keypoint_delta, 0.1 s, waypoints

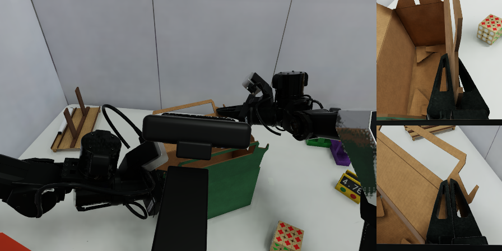R 94 391 540, -87 24 42, 43 -3 90, 0. L -16 399 319, 86 34 37, 34 15 -93, 2. Camera 593, 0 63 78, 100 0 0

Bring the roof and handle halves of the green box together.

R500497500501506500502508499 L500501500510502474490494526
